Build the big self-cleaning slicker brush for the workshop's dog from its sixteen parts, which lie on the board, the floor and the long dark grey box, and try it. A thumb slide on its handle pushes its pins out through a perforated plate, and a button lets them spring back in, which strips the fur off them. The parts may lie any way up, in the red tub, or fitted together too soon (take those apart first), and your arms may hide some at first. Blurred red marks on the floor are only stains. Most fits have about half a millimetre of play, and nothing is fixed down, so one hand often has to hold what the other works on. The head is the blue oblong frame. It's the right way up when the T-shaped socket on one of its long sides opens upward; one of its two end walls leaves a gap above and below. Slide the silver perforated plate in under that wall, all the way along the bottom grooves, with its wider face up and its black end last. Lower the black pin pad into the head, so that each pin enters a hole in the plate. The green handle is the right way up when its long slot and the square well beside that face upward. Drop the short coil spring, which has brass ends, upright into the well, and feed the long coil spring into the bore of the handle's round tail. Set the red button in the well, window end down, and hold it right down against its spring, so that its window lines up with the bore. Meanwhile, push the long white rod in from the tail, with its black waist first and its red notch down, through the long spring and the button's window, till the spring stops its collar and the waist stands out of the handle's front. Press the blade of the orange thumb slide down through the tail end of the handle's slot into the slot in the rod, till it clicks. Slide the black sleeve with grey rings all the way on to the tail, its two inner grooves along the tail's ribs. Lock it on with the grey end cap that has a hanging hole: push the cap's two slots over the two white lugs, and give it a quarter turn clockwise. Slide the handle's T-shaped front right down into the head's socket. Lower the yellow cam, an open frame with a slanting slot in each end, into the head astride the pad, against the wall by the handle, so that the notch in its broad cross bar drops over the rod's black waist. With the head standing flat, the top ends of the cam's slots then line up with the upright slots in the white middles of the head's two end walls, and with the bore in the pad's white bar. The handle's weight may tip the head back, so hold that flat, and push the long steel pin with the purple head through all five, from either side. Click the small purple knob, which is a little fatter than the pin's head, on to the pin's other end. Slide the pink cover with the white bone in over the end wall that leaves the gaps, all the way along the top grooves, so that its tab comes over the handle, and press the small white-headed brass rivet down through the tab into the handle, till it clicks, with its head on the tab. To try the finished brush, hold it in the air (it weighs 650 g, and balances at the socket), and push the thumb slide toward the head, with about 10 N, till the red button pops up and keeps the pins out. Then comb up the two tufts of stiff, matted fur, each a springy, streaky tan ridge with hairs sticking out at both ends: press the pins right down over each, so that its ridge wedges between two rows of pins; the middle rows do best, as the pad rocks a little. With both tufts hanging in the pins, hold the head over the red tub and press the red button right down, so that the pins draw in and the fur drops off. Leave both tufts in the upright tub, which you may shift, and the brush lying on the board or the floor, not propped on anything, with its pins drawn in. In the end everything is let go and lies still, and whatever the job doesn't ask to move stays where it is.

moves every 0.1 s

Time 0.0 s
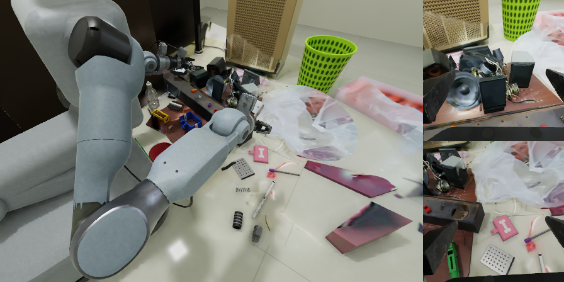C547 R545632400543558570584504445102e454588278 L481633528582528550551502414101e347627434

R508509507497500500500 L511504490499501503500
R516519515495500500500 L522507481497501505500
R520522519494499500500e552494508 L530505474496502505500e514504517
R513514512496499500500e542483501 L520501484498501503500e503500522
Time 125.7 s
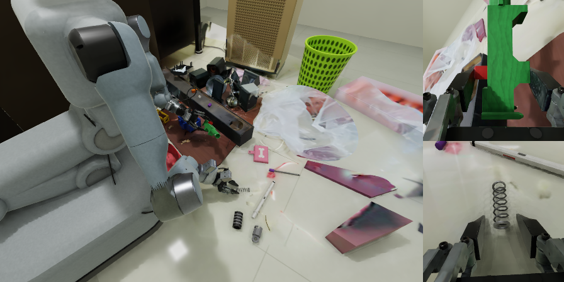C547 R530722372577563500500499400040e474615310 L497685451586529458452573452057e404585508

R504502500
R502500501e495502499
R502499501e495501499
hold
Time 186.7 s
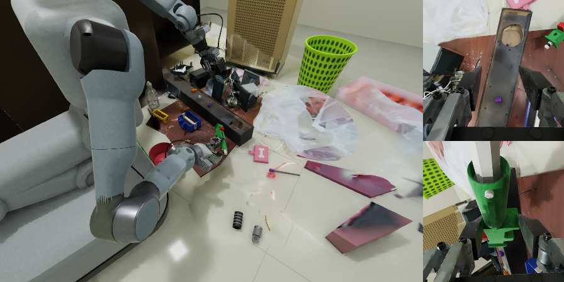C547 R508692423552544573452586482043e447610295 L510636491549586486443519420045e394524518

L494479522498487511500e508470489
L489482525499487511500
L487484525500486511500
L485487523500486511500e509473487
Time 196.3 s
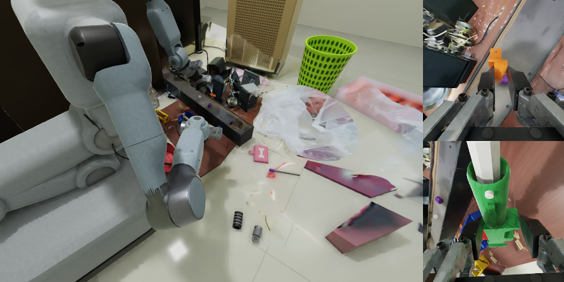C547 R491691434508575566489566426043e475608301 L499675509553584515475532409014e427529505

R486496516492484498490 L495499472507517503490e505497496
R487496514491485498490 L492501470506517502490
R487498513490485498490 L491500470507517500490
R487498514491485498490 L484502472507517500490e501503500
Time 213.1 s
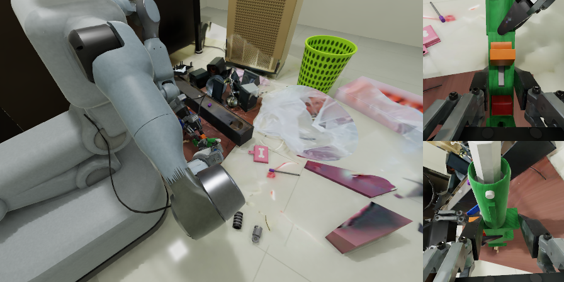C547 R496684415511545589545578455044e494582291 L492687423558557442429500429026e420568507

R500500501500500501527
R500500500500500500523
R501499500500500500507
hold
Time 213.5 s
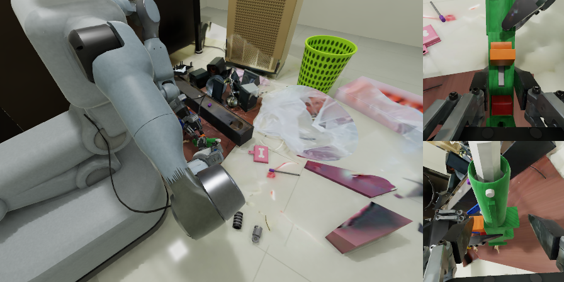C547 R495685415510545589544578455068e494582291 L492687424558557442429500429026e420568507

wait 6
R498494487
R497487474
R502497466498498496500
R505508466497496493500
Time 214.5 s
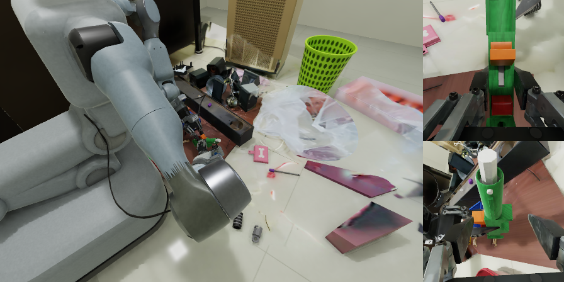C547 R497681406510545589548576456068e495574288 L492687423558557442429500429026e420568507

R509514465495495492500
R511516464495495491500
R513516465496495490500
R512518464495495491500
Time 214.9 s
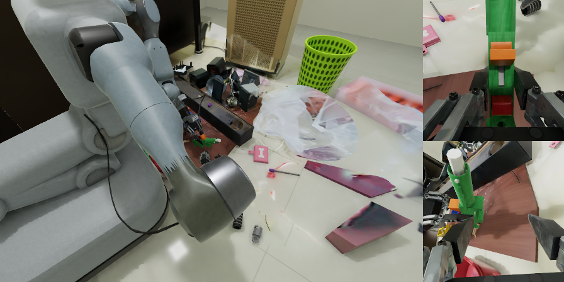C547 R501685395510547588560568457068e496570287 L492687423558557442429500429026e420568507

R508513476496497495500
R508512477496497494500
R509513472496496492500e495498495
R513517464495495491500e494498495
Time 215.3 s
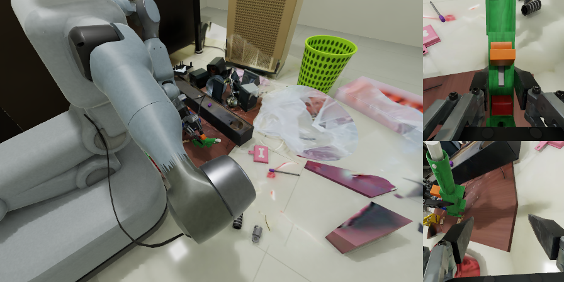C547 R505689385509551585569559457068e495568286 L492687423558557442429500429026e420568507

R509512476497497494500
R510511476497498494491
R510513472497496492491
R513517464495495490494
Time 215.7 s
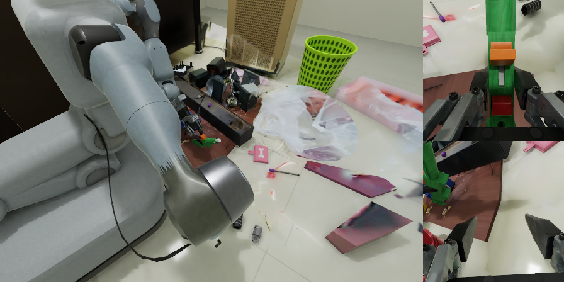C547 R509693376510553584577549460061e495567285 L492687423558557442429500429026e420568507

R508512475496497494500
R507512476497497495500
R509513471497495492500
R512518464495495491500
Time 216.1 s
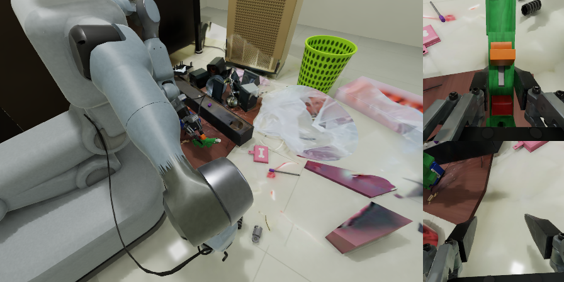C547 R515697364511556582585537463060e494568285 L492687423558557442429500429026e420568507

R507512477496497494500e491505495
R507511477497497494500e489506494
R510513472497496492500
R513517464495496491500
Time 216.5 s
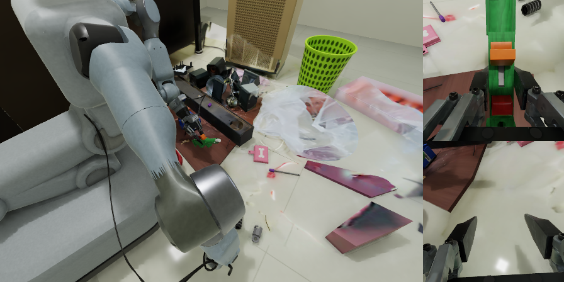C547 R517701355512558581590528467060e491570283 L492687423558557442429500429026e420568507

R508511477497498494500
R507511477497497494500
R508514472496495492500e487512496
R511516467495496492500e484514496
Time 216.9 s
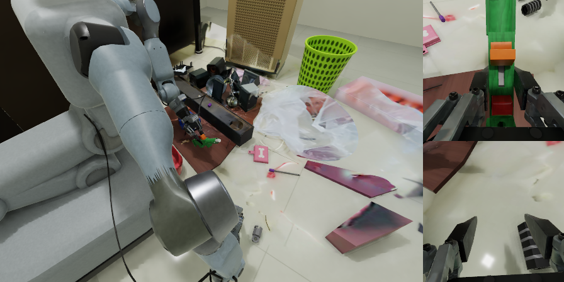C547 R522706344513561578595515472060e488573283 L492687423558557442429500429026e420568507

R510510476497498494500
R507508480498498495500
R506508482498498495500
R506509483498498496500
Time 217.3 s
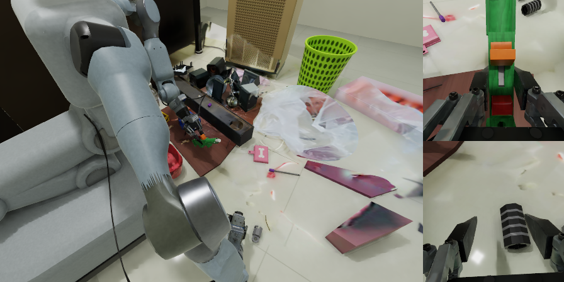C547 R525708337515562577597507475060e485577282 L492687423558557442429500429026e420568507

R505507486498498496500e485511497
R504505487498499497500
R503504489499500498500
R502504491499499498500e488508498
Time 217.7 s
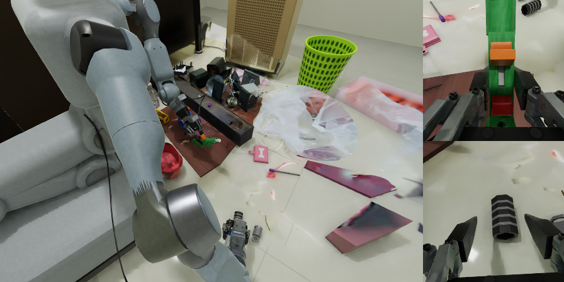C547 R527710334516563576597503477060e482579282 L492687423558557442429500429026e420568507

R501504492
R503504491499500498500
R502504491
R500503494500500499500
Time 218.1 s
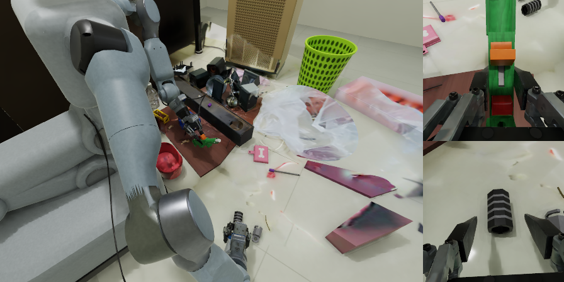C547 R528711331516563576598500479060e478582281 L492687423558557442429500429026e420568507

R499502496e490505498
R499501498
R499501498
R498502498
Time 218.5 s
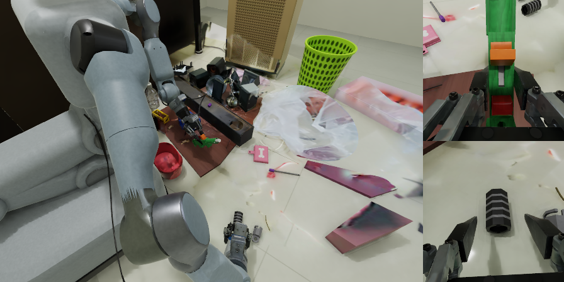C547 R528711331517563576598500478060e476583281 L492687423558557442429500429026e420568507

R497502498
R497502498
R497502499
R497502499
R498502499
R498502499
R498502499
R498501499
R498501499
R498501499
R498501499
R498501499
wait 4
R500509502
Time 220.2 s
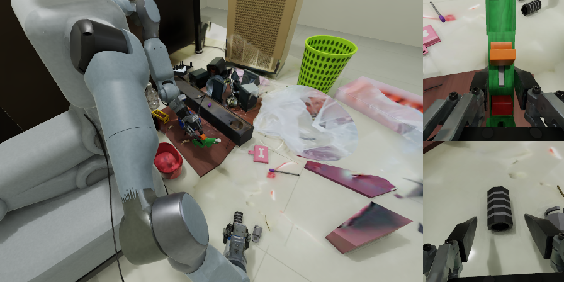C547 R527712330517563576598500478060e476584281 L492687423558557442429500429026e420568507

R500516504
R502515505
R505510505e490515506
R505507506e489513504
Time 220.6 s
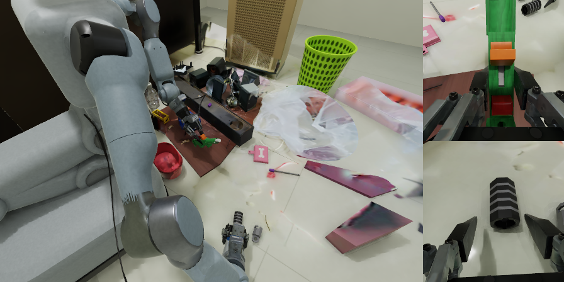C547 R527718333516563576598501479060e473591284 L492687423558557442429500429026e420568507

R507504506
R505503502
R504503503
R502504505e492508503
